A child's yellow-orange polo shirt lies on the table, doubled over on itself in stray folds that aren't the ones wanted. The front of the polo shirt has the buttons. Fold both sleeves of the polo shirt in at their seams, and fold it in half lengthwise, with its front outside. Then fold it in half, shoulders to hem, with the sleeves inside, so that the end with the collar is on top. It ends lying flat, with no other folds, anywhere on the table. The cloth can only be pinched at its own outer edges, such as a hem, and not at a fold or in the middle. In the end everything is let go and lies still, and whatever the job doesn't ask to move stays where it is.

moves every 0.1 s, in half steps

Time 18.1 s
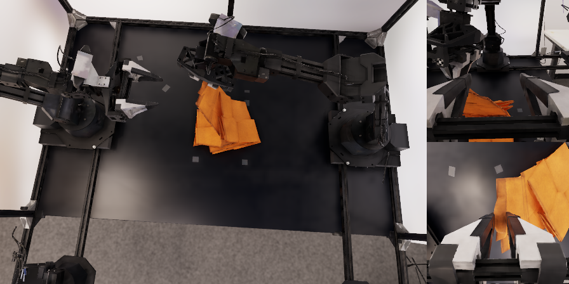C575 R497678343498599517590509458012 L470652327599498488488503401060

R500492500
R502492502
R502492500
R502494500
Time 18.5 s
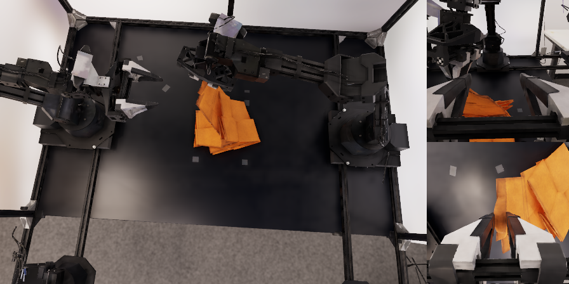C575 R497677343497598517590510458012 L470652327599498488488503401060

R502496500
hold
hold
hold
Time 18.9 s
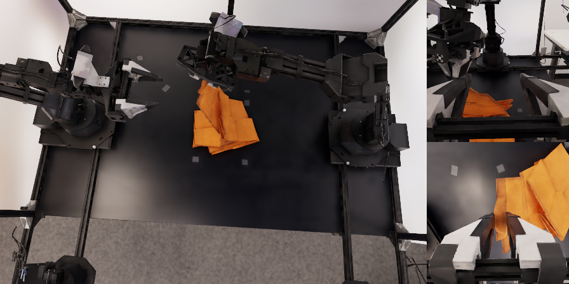C575 R497677343496598517590511458012 L470652327599498488488503401060

hold
hold
R525488492498494494490
R549474484495488490490
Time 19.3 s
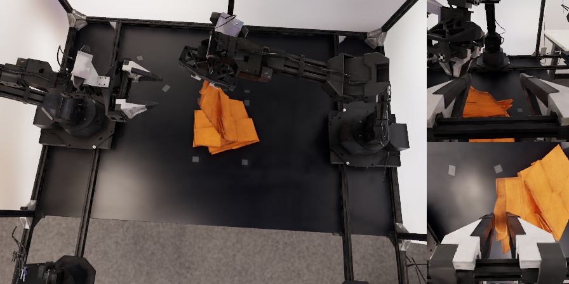C575 R499676343498599517591509460012 L470652327599498488488503401060

R569468479496486494490
R579476478498486498490
R569486483500488500490
R569494487500484500490
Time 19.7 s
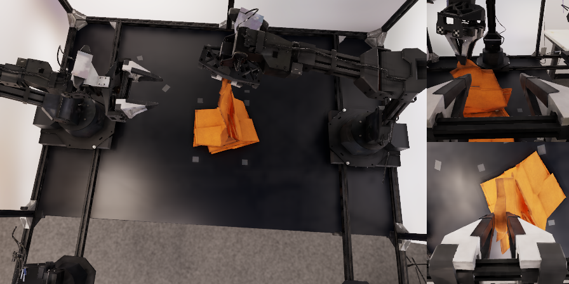C575 R512670340497599516594508468012 L470652327599498488488503401060

R573502488500480500490
R568506491498480500490
R570508501498480500490
R575514508500476498490
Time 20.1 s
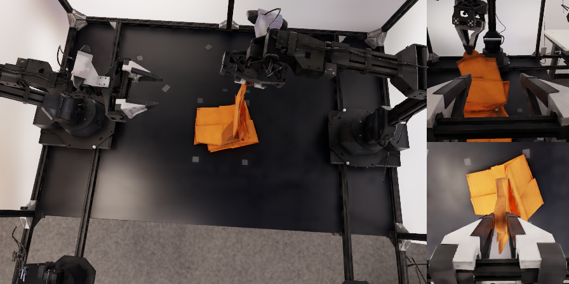C575 R525669337493599516598509483012 L470652327599498488488503401060

R569512515500480498490
R569514515500480498490
R575518514500478498490
R567518513500480498490
